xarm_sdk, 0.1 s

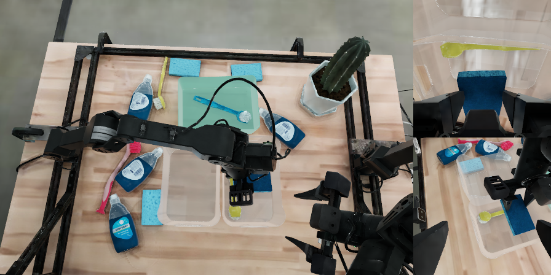R -183 -159 303, 17 66 -73, 97 -24 1, 79. L -78 -77 122, -15 -33 -93, 98 4 -17, 52. Camera -221 19 939, 30 1 -95, 5 -100 0
right.set_servo_cartesian([-182.7, -158.9, 302.7, 179.5, -43.0, 76.7])
right.set_gripper_position(840)
left.set_servo_cartesian([-77.9, -77.2, 121.6, -169.6, 18.3, 95.8])
left.set_gripper_position(555)

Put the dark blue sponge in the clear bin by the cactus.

right.set_servo_cartesian([-182.7, -159.0, 302.6, 179.5, -43.0, 76.8])
right.set_gripper_position(846)
left.set_servo_cartesian([-80.7, -79.4, 111.7, -169.6, 18.4, 96.1])
left.set_gripper_position(120)
